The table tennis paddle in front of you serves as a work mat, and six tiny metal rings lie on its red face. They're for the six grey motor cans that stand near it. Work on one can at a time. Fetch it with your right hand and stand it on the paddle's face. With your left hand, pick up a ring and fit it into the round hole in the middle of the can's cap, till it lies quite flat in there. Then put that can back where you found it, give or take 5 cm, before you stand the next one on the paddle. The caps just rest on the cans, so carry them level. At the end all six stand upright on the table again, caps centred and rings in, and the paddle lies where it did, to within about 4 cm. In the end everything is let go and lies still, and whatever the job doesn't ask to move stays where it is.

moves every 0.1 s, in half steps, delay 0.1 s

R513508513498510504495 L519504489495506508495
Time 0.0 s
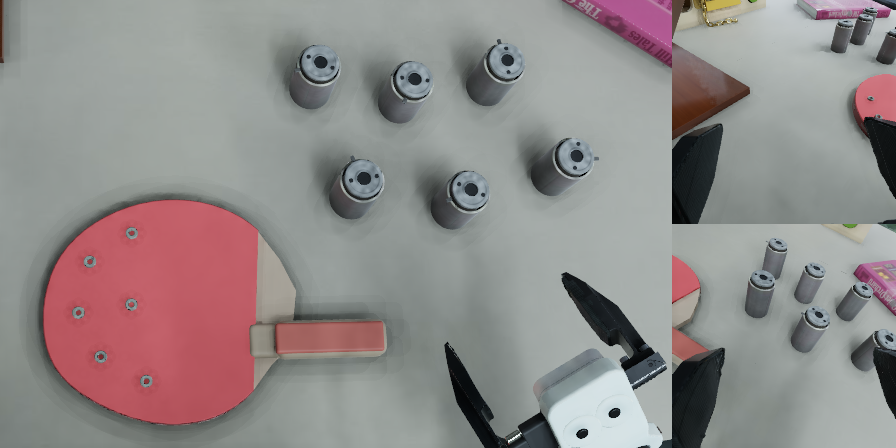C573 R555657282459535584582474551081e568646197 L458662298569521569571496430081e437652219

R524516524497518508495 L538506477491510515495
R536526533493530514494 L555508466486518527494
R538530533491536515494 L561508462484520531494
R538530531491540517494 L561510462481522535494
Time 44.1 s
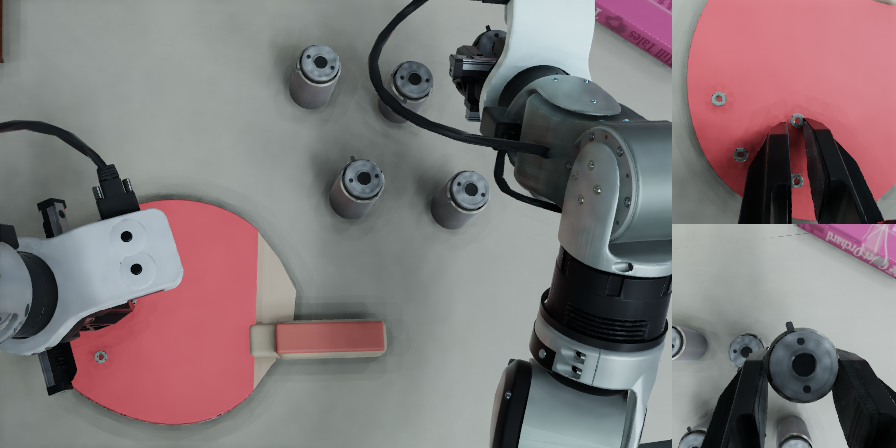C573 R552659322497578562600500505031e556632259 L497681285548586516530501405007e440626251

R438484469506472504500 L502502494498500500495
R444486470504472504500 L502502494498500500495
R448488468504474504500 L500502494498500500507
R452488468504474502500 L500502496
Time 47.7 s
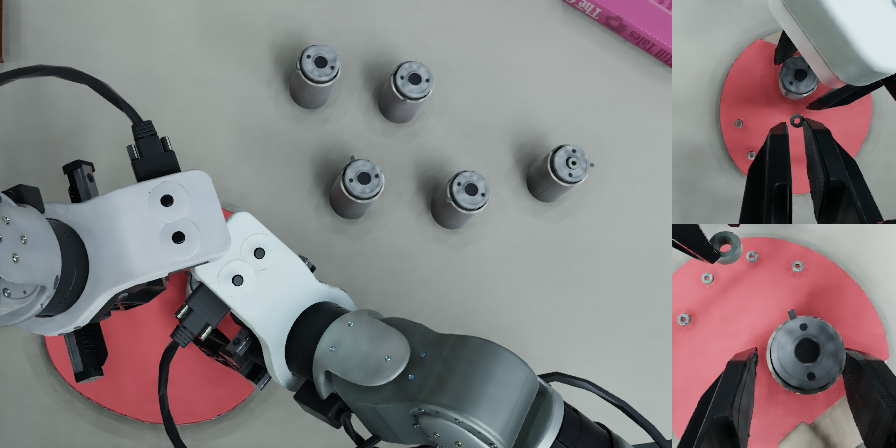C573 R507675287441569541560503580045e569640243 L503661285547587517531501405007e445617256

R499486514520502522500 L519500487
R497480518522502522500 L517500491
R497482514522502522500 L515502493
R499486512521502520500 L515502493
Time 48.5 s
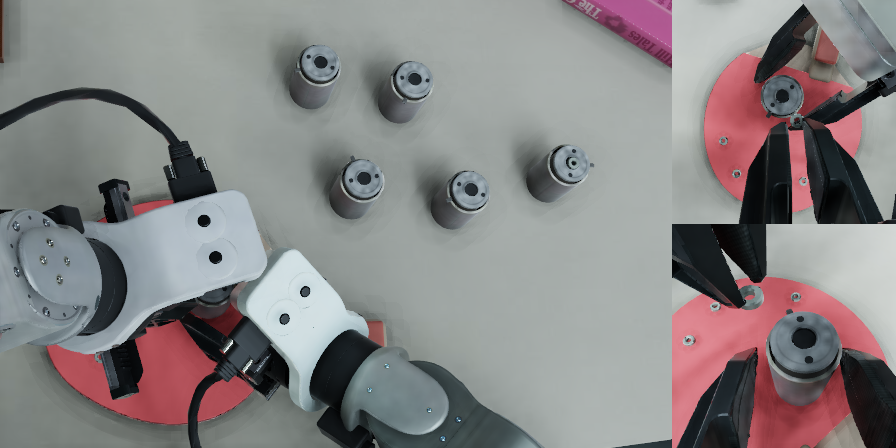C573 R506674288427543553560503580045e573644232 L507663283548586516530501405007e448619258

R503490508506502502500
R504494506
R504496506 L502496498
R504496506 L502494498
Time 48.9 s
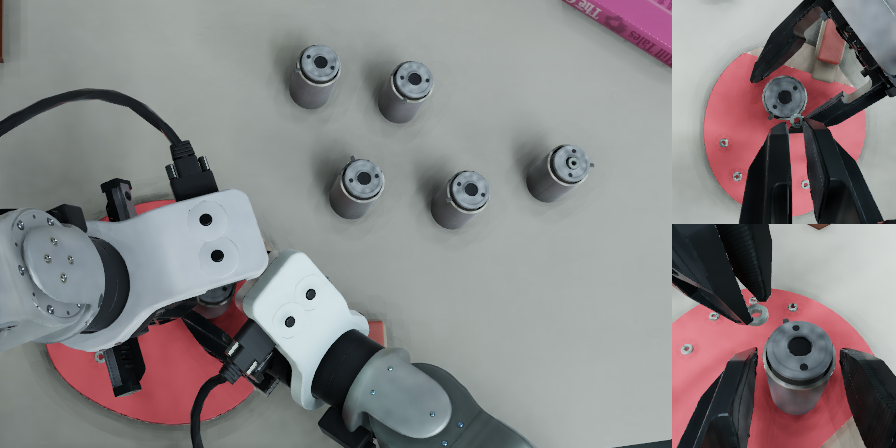C573 R506673289426541554560502580045e572645231 L507664283548586516530501405007e448618258

R504496506 L500496500
R504496506 L500496500
R504496506 L500496500
R504496506 L500496500
R506496506 L500496500
R504498504 L500496500
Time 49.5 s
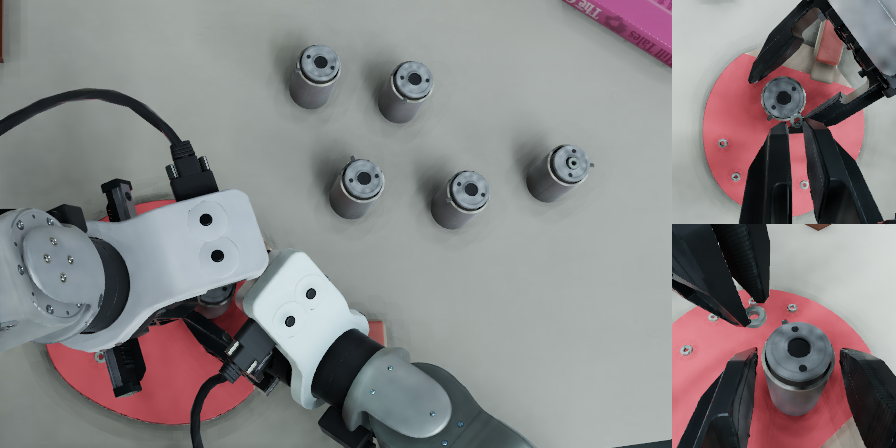C573 R506673289427541554560502580045e572645231 L507664283548586516530501405007e447618258

hold
L500496500
hold
hold
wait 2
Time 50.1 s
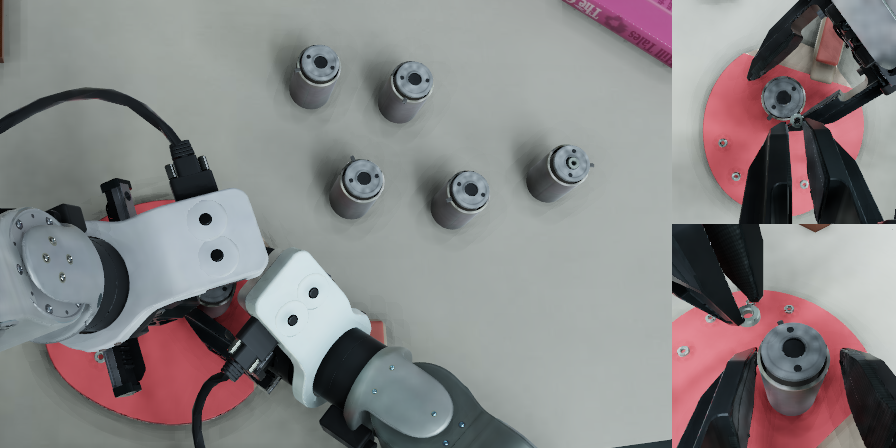C573 R506673289427540555561502580045e572645231 L507664283548586516530500405007e448618258

hold
L506504502
L510508505
L510508507
L507510509
L507512509
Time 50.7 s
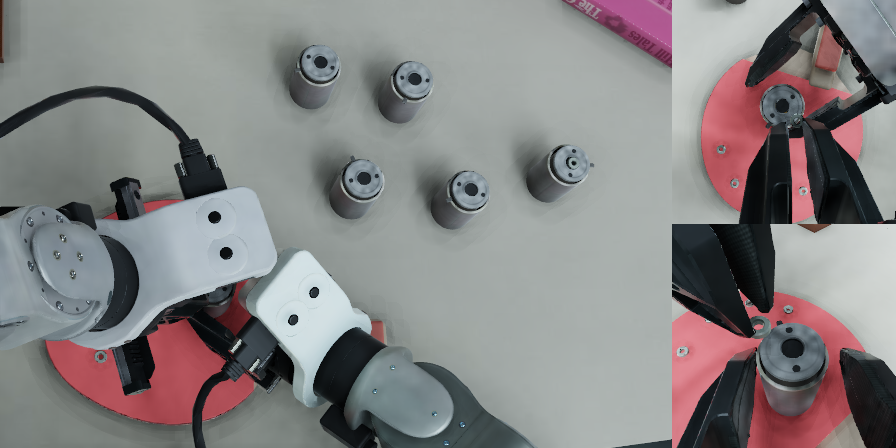C573 R506673289427540555561502579045e572645231 L509664283548586516531500405007e449618258

L507512509
L503510508
L502510506
L502508504
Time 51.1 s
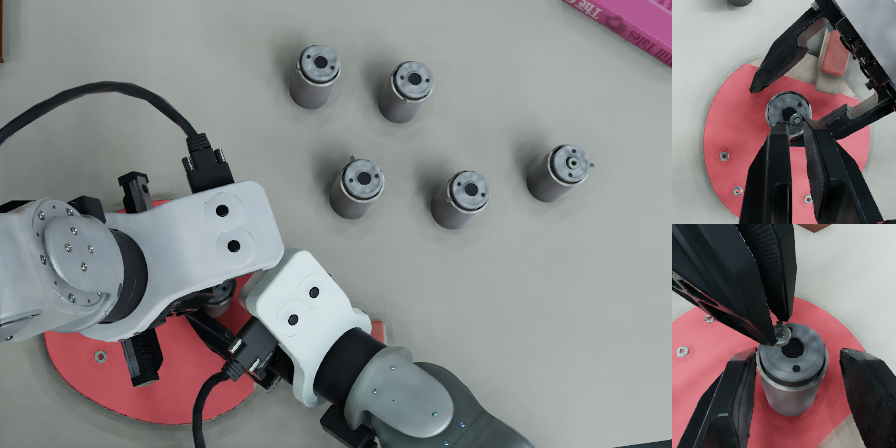C573 R506673289427540555561502579045e572645231 L510666285548586516531500405007e450619259

L502506502
L500506500
L500504500
hold
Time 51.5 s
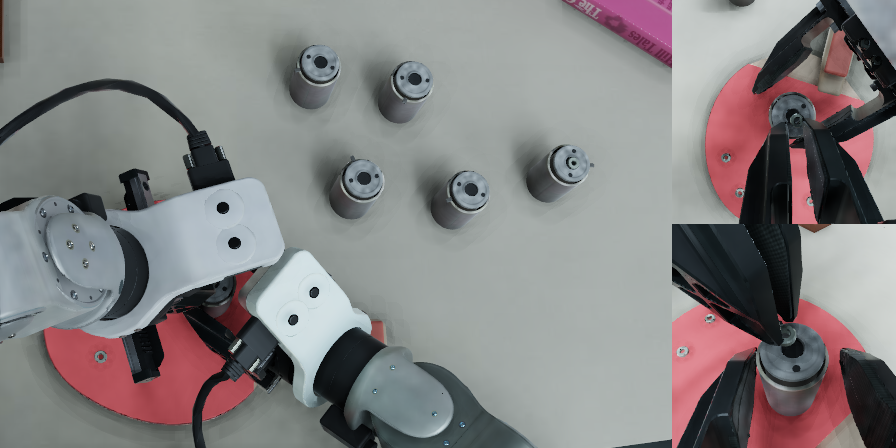C573 R506673289427540555561502579045e572645231 L510666285548586516531500405007e450619259

L500504500
L500504500
L500504500
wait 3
R500502498 L502504502
R500506496 L502506502
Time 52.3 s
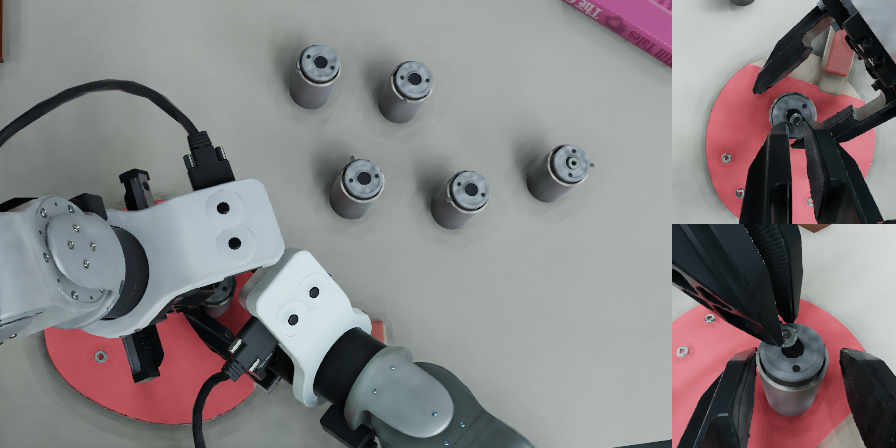C573 R506673289427540555561502579045e572645230 L510666285548586516530501405007e450619259

R500506494 L502506504
R500506494 L502504504
R500504496 L502504502
R498502498
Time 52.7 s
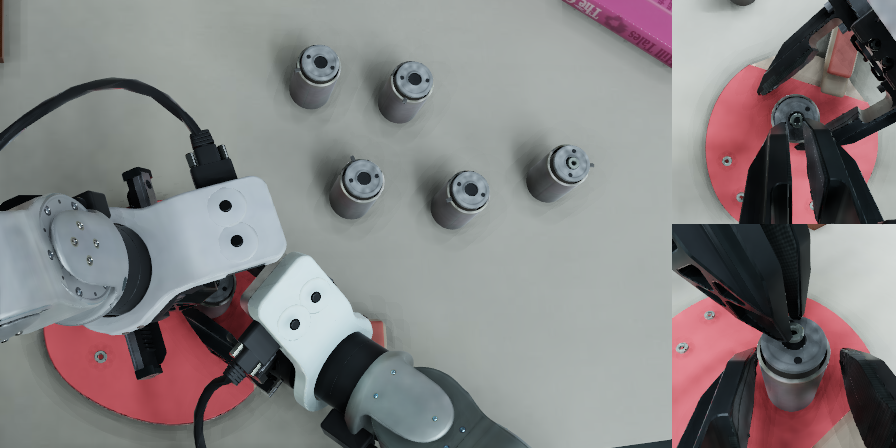C573 R507674289427540555561502579045e572645230 L510667286548586516530501405007e450619259

hold
R498502498
L500500500500502500514
L500500500500500500505
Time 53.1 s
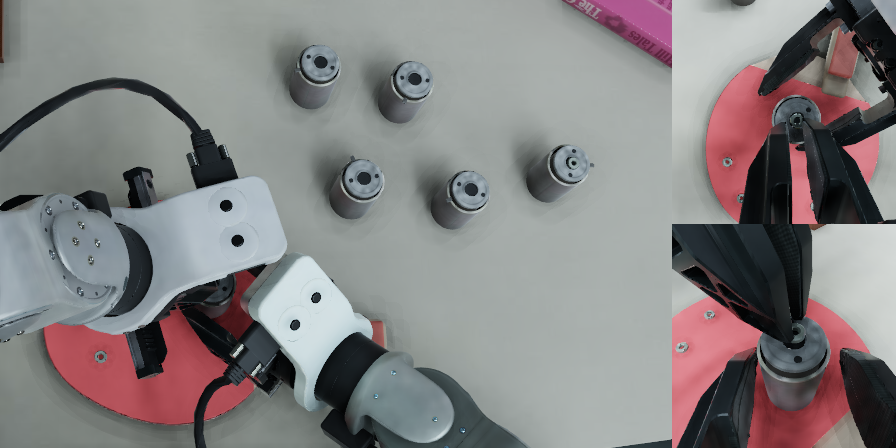C573 R507674289427540555561502579045e572645230 L510667286548586516530500405012e451619259

hold
hold
hold
hold
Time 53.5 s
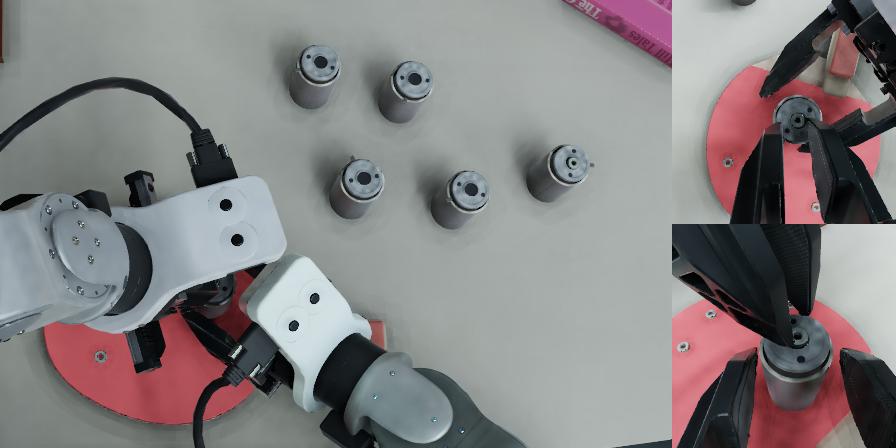C573 R507674289427540555561502579045e572645230 L510667286548586516530501405013e451619259

hold
R500502498500500500495 L500494498
R500500498500500500495 L500488498
R500500500500500500494 L504488502
R500500500500500500494 L506488506
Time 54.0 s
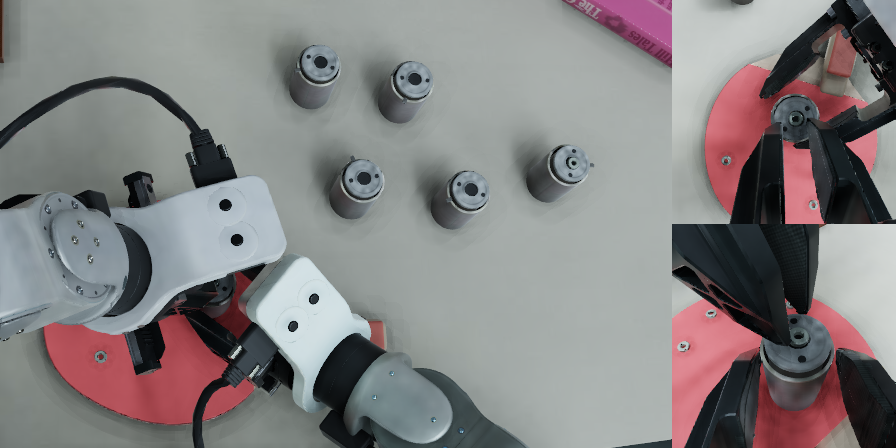C573 R507674288427540555561502579039e572645230 L510666286548586515531500405013e451619259

R502500500500500500494 L504492506502500500495
R502500500500500500494 L502496504502500500495
R502500500500500500494 L502500502
R502500500500500500494 L502502502
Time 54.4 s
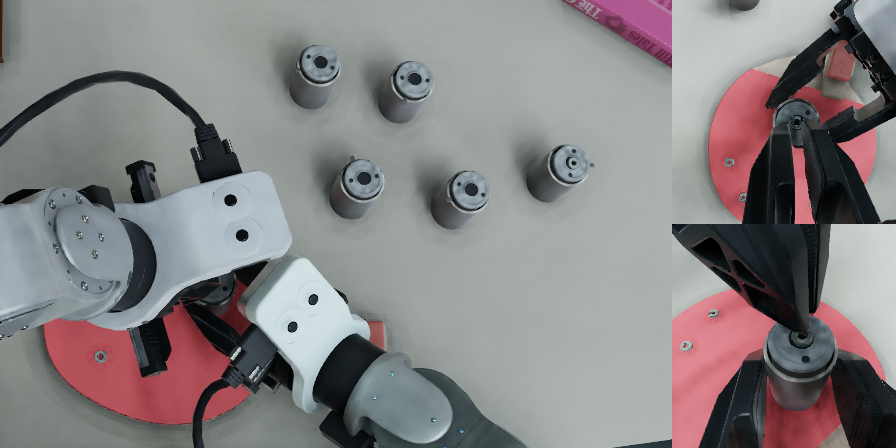C573 R506674288426540554560502580031e572645230 L511666286548586516530500405005e451618259

R502502500502500500494 L500504502
R502502502502502500495 L500508502
R502502502500502500495 L500510502
R502504500500502500507 L500510502
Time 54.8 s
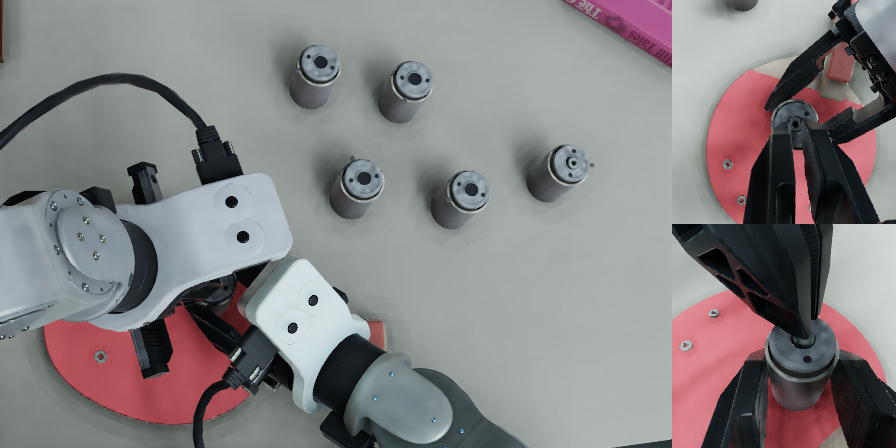C573 R506674288426540554560502580031e572645230 L511667286548586515530500405005e451619259

L500510502
L498510502
L496510502
L496510500
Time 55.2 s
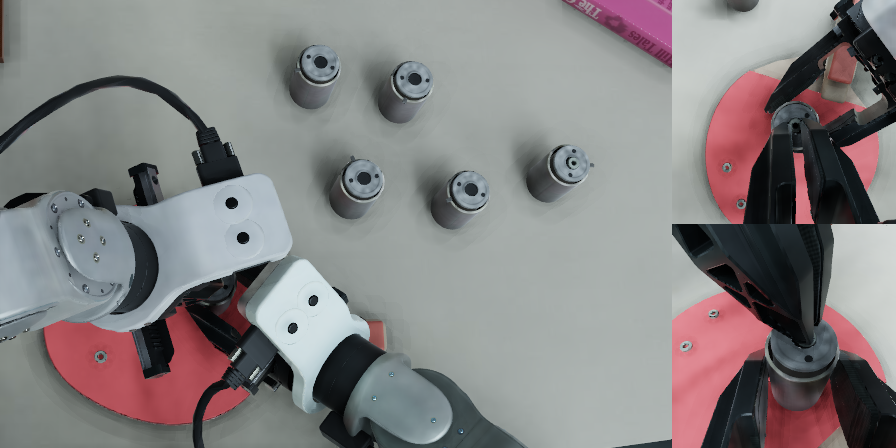C573 R506674288426540555560502580031e572645230 L511667286549586516530500405005e451619259

L494510500500500502496
L494510500
L494510496
L494510496
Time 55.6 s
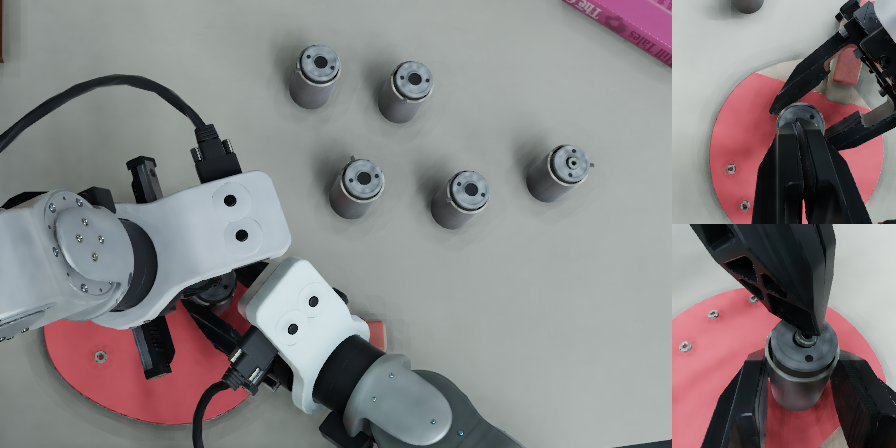C573 R506674288426539555560502580031e572645229 L511667287549585517531501405000e451619259

L494508496
L494508496498502504507
L496498496
L496486496
R502502500498500500514 L488484493
R502502500498500500514 L482484493
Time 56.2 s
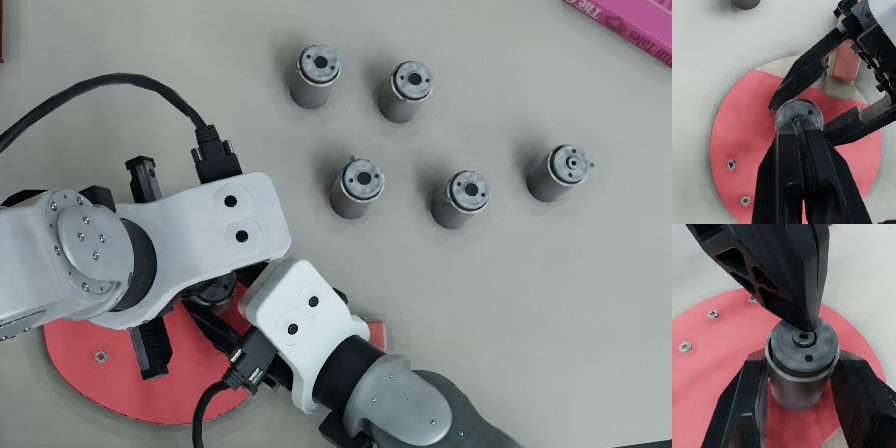C573 R507675288427541555561502579036e572646229 L510666286548586516530501405000e451619259

R498494500502498502509 L486488495
R494488500 L488490493
R496488502 L488492493
R494488502 L490492495
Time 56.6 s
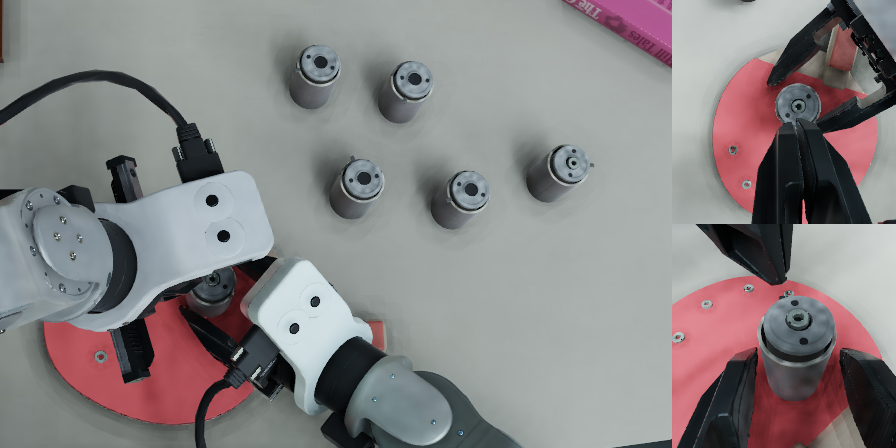C573 R507676288428542555561502579045e572646229 L507665286548586516531501405000e448617258

R494488502 L490494493
R494488502 L488492493
R494486502 L486492495
R494486502 L488494495
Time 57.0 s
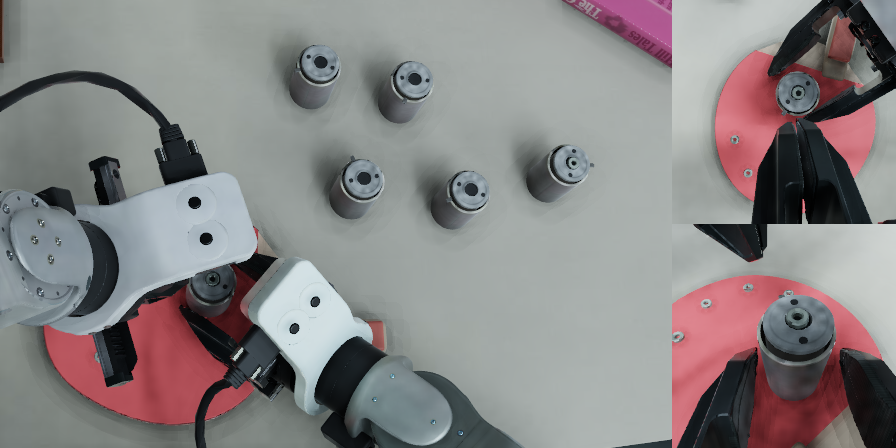C573 R507676288428541555561502579045e572646229 L505664285548586516531501405000e447617257

R494488502 L494496496
R496488502 L496496496
R496488502
R496488502
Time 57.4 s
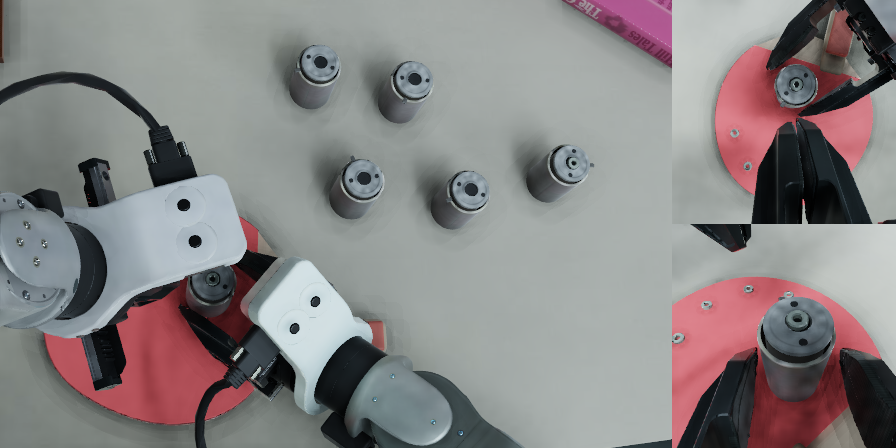C573 R507676288427541555561502579045e572646229 L504663284548586516530501405000e445616257

R496490502
R496490502
R496490502
R496492502
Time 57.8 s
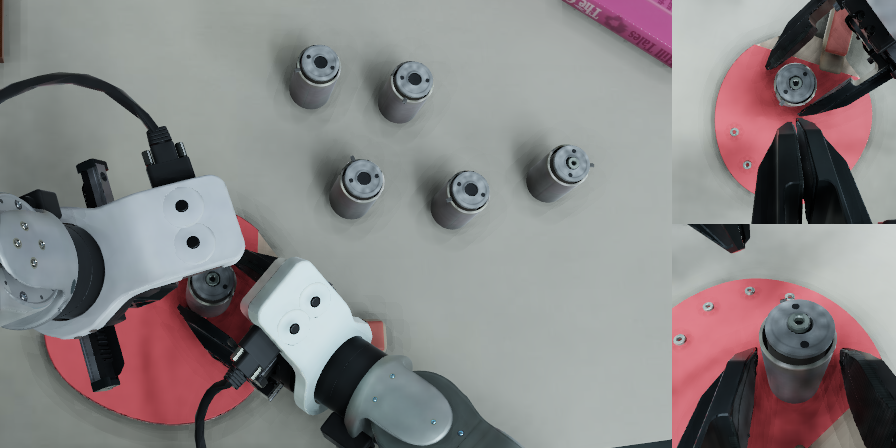C573 R507675288427540555561502579045e572646229 L504663284548586516530501405000e445616257

R496492502
R498492502
R498492502
R498492502
R498492502
R498492502
R498492502
R498494500
R498496500
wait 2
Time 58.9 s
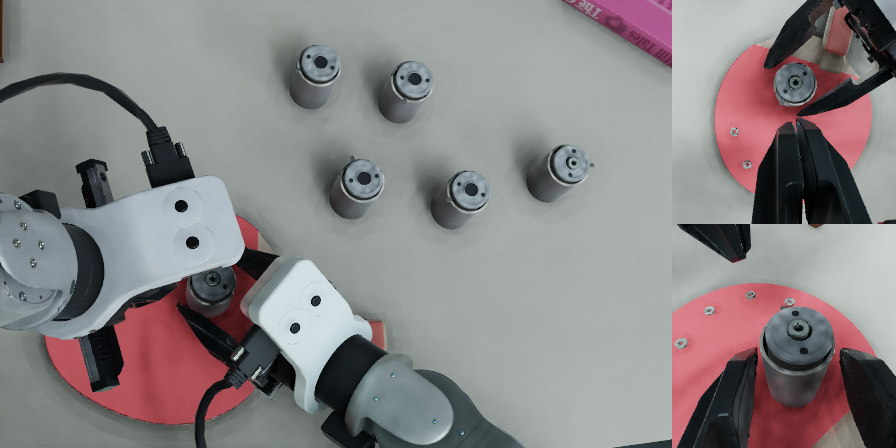C573 R507675288427540555561502579045e572645230 L504663284548586516530501405000e445616256

hold
L491512511500500500514
L482524523500500500513
R498498500491500487500 L473534536502498500508
R498496498482500477500 L471536540
R500502494472500468500 L473534538
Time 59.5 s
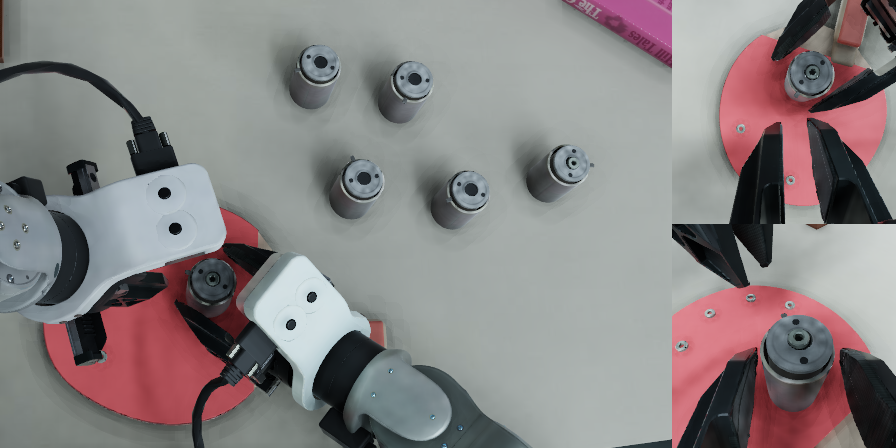C573 R506673289429545554560499580045e572644233 L501667288549586515530499405013e444618256

R503510488468502466500 L475532536
R507512488469502464500 L476530532
R505512486466502465500 L478530528
R505510486472502470500 L482526523
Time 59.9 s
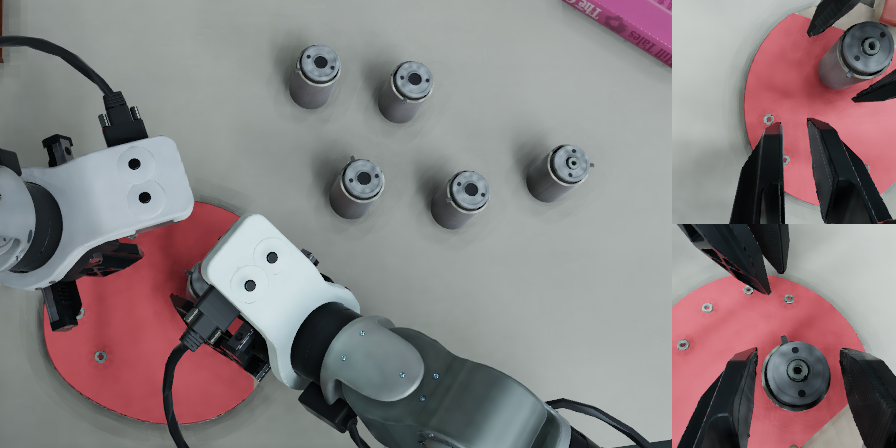C573 R506672289439565546560499580045e569641243 L497673293549586515530499405013e444620255

R509514489474502474500 L486526521
R509512493483502485494 L489522515
R506510494490502493494 L491522511
R504506498496502498488 L493518508
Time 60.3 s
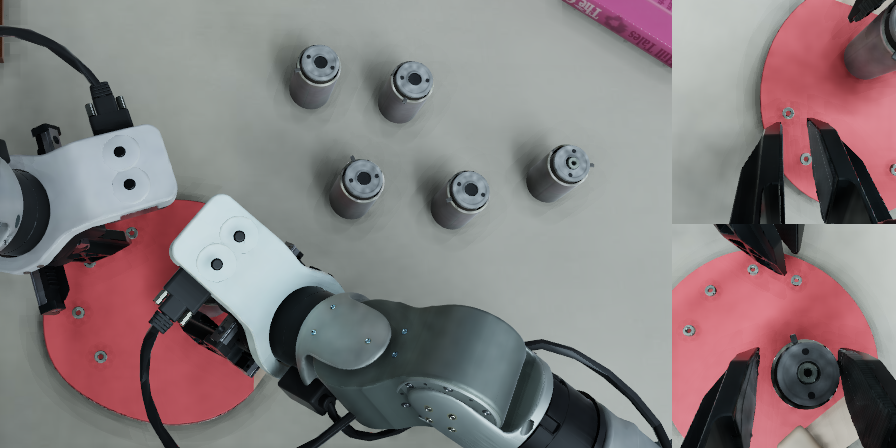C573 R506673288447575539560501580039e565639249 L496676295549586515531500405013e444621255

R502504500496502500488 L496516506
R502502498496500500488 L498512504
R500502498496500500488 L498510502
R500502498498500500494 L498506502
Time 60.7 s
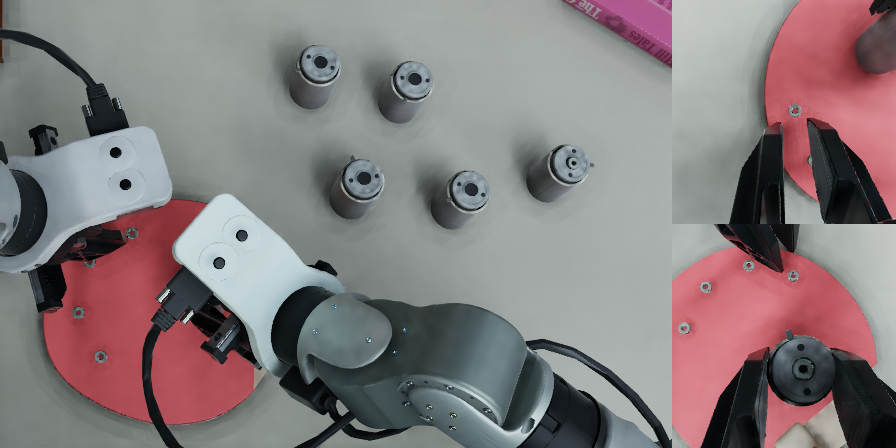C573 R507674288448576539560501580031e565639249 L495679296549586516531500405013e445622255

R500502498498500500494 L498504502
R500494498498500500494 L500502502
R500486498498500500504 L500502502
R500476500
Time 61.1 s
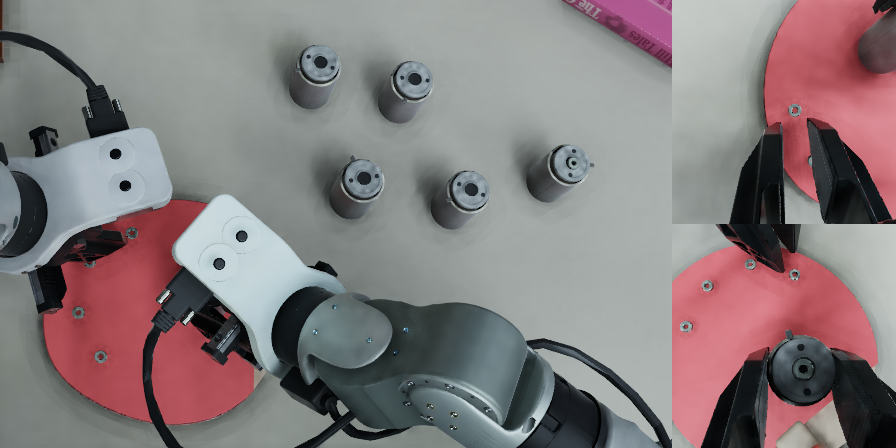C573 R507673287448576538560501580031e565639249 L495679296549586515530500405013e445623255

R500470502
R500472502
R500476502 L498502502
R500482502e505478508 L498502502
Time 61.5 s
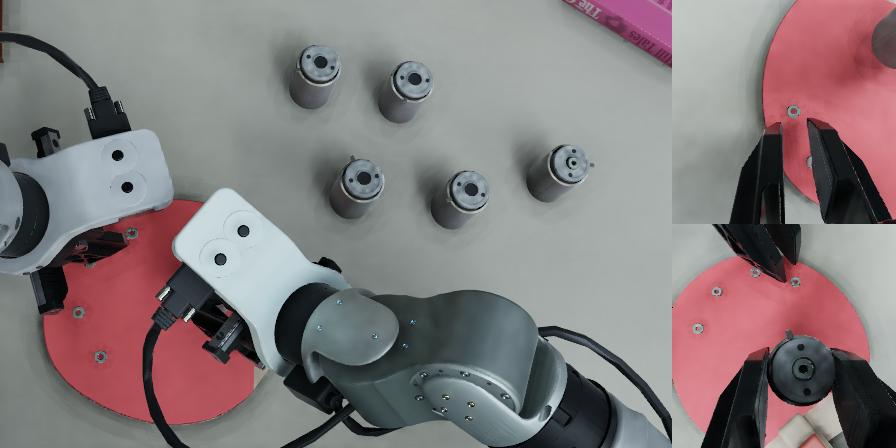C573 R507669287447576538560501580031e565637250 L495679295549586515530500405013e445623255

R502486502e508478507
R500490502
R494496498
R498502502
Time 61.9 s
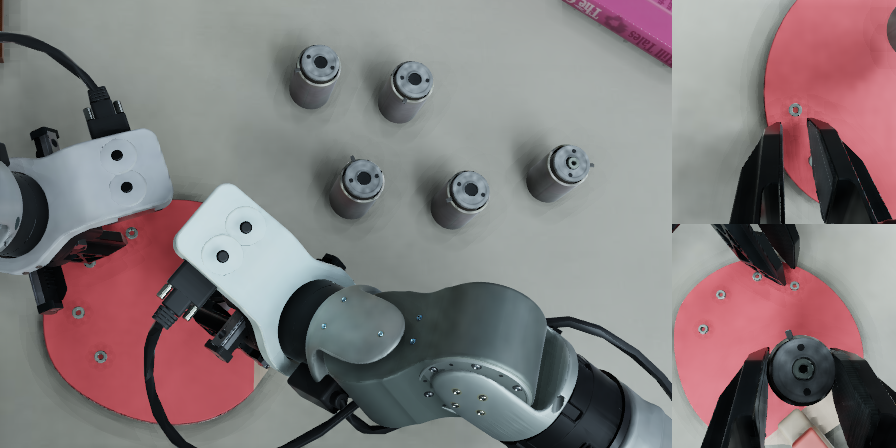C573 R507667287448576538559501580031e566635251 L495679296548586516530500405013e445623255

R500506504
R500508504
R500504506
R500502504
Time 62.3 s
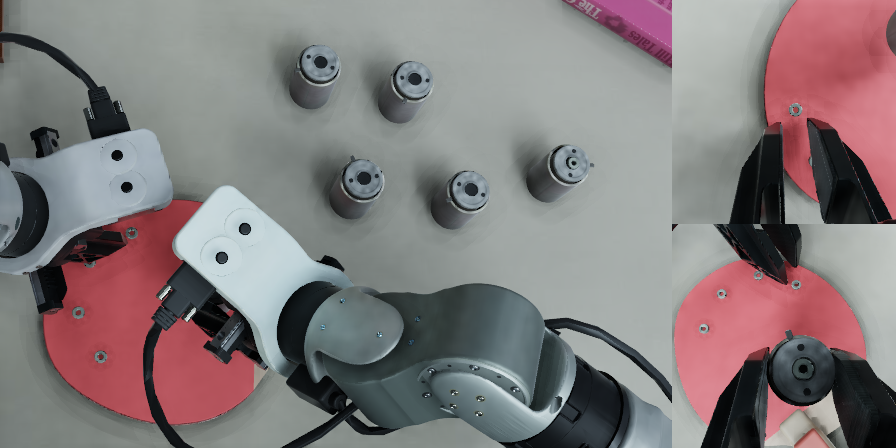C573 R507668287448576538560501580031e566635251 L495679296548586516530500405013e445623255

R500500504
R500500504
R500500504
R500500504
R500500504
R500500504
R500500504
R500500504
hold
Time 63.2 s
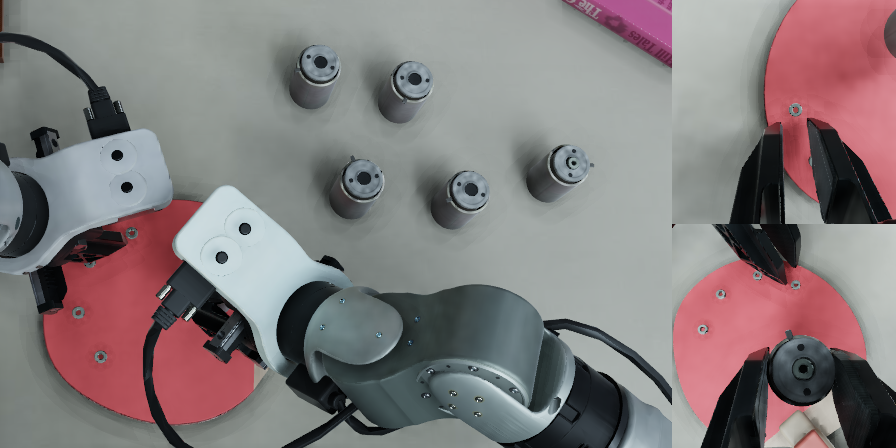C573 R507668287448576538560501580031e566635251 L495679296548586516530500405013e445623255

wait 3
R502480502500502500507
R502458502
R523446518498508500500
R546450535498516500500
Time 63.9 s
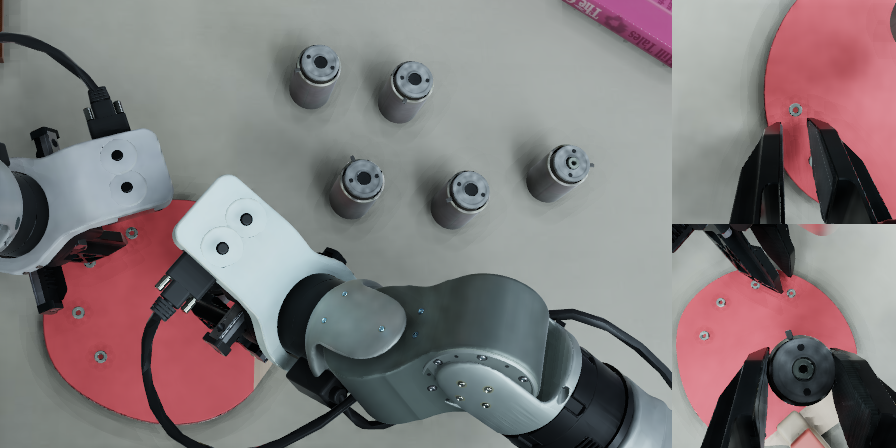C573 R507663289448576539561501579031e566632252 L495679296548586516530500405013e445623255

R565470549498526500500
R564482551498530502500
R555492544498526502500
R558496550500532500500
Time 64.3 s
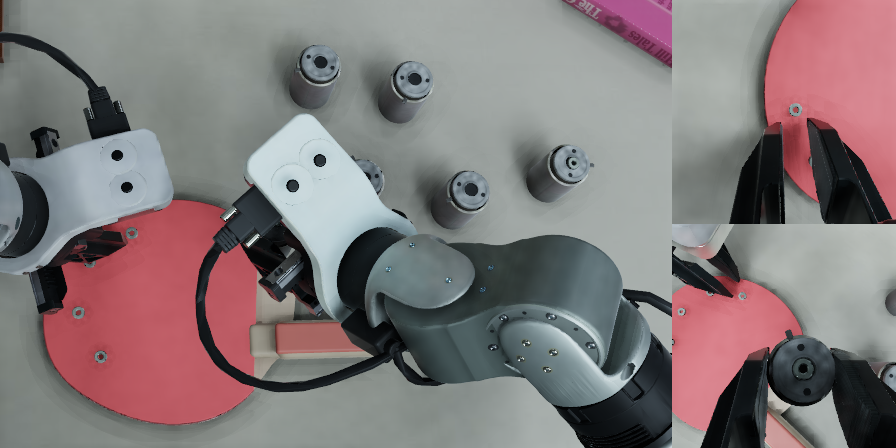C573 R518659297455577546573502569031e569628252 L495679296548586516530500405013e445623255

R564496555502536500500
R553494544502532500500e510488495
R557494546502534500500
R559494548502538500500
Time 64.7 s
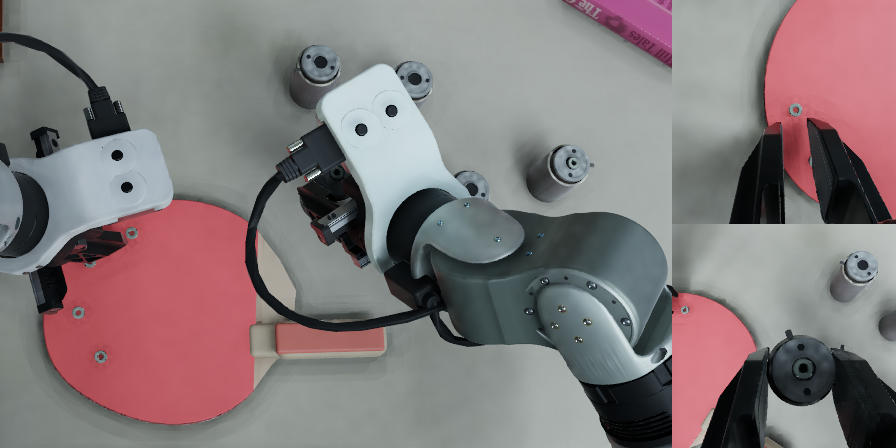C573 R528659304465577554584501554031e570627251 L495679296548586516530500405013e445623255

R542494535500528502500
R547492540500530500500
R555490546502534500500
R545494537502528500500
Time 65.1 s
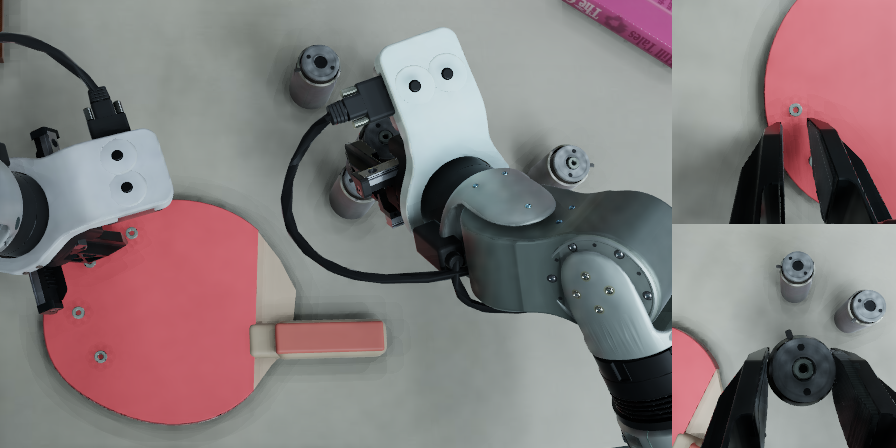C573 R536659311476577559593502536031e570626251 L495679296548586516530500405013e445623255

R545496537502528500500
R555492544502532500500
R564492553502538500500
R568494553500536498500e478494522
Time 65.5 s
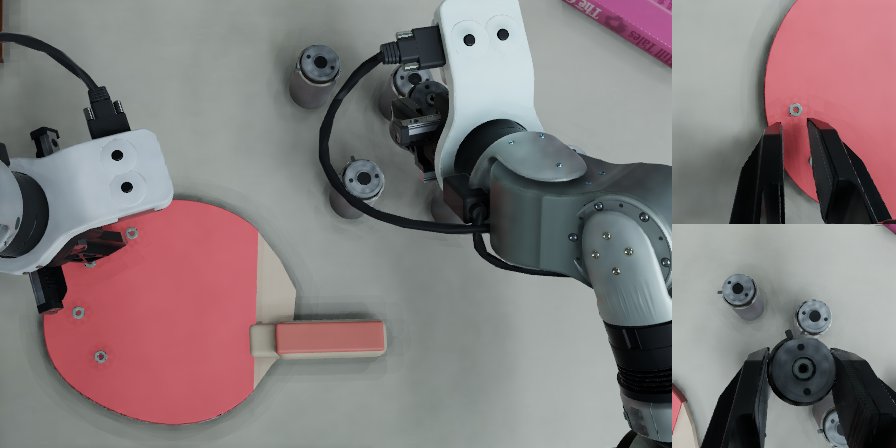C573 R545659318486577563598503519031e568625253 L495679296548586516530500405013e445623255

R564496551500532498500e476490522
R563494547500528498500
R563496543502524498500
R555508538500520498500
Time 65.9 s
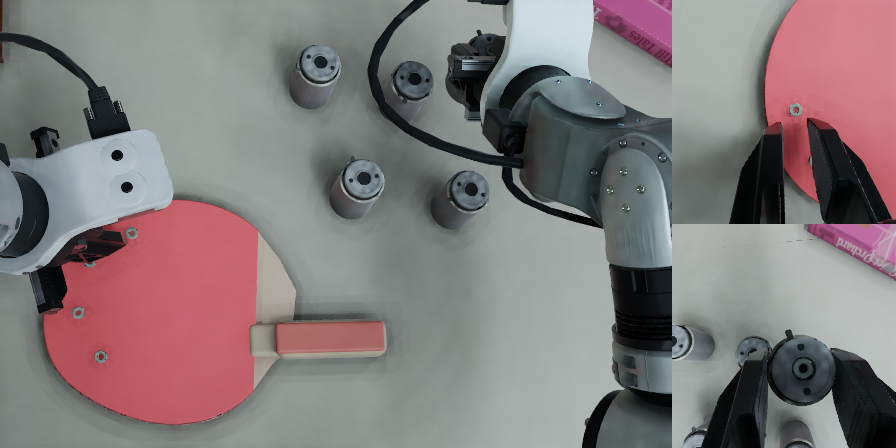C573 R555659326497577564600503502031e564623257 L495679296548586516530500405013e445623255

R544520531500512498500
R536530525500506496500
R527536516
R517536511
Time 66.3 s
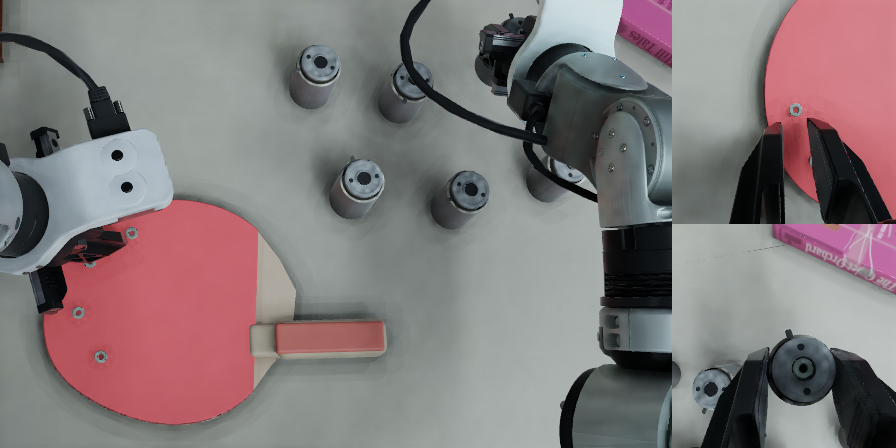C573 R561665330500578563600502496031e561622260 L495679296548586516530500405013e445623255

R509530509
R506532502
R506516502
R504512504
